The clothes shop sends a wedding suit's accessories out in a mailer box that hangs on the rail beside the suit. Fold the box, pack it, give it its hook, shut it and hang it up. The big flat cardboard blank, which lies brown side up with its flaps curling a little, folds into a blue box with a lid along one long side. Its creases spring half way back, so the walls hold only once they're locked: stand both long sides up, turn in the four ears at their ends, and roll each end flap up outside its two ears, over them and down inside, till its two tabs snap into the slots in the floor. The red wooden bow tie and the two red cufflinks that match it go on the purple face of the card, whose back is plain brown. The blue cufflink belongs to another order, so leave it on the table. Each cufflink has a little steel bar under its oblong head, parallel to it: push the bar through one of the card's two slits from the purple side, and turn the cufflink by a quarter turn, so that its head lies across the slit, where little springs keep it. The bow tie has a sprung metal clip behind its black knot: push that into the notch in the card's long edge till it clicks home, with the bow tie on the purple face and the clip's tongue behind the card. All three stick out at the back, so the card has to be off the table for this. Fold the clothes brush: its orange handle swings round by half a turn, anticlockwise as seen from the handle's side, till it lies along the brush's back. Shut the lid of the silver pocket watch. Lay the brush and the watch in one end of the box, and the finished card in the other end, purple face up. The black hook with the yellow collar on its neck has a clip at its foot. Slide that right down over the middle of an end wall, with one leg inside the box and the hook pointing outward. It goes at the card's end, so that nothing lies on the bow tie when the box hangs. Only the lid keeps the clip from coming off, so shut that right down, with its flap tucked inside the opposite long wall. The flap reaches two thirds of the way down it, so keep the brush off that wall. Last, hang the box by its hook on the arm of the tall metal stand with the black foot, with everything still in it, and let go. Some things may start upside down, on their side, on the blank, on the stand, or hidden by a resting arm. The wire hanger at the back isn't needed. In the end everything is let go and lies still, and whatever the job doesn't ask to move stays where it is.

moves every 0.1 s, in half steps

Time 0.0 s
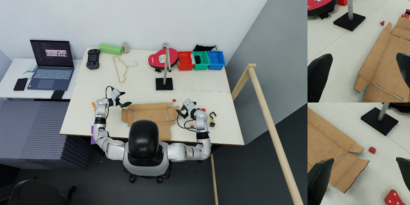C560 R544730379447551568573486567082e566718306 L460727391579536549554496416082e428719323

R501512515488512497460 L491514469487486511460
R503526531476524496460 L480528438476474523460
R505536540466532494460 L477528416470466530460
R507548539461534493478 L479522415470464530460
R510554535459536492490 L475526414468462531463
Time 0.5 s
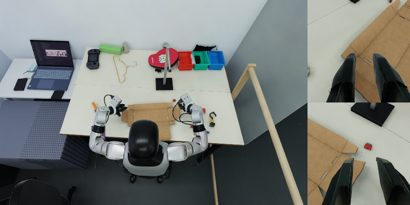C560 R544734387460563566583494555028e563716316 L456734377560559554571492430011e424720314

R510554535459536492500 L471532413468462531479
R508556535461534491500 L467538412465462533500
R510556535465532490500 L466542410465460533500
R509558533473524492500 L480552409463468526500
R507560530477520493500 L490558411462468522500
